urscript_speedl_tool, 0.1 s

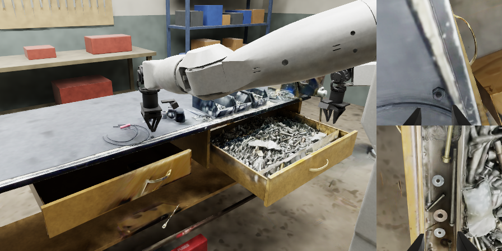R 662 492 1197, -1 100 0, -58 0 82, 27. L -140 438 989, 1 100 1, 30 1 -95, 25. Camera 479, 0 40 92, 100 0 0

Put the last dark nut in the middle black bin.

speedl(in_tool([0.000, 0.000, 0.000, 0.00, 0.00, 0.00]), a=5) # right
rq_move(180) # right
speedl(in_tool([0.001, 0.005, 0.008, 0.00, 0.00, 0.00]), a=5) # left
rq_move(182) # left
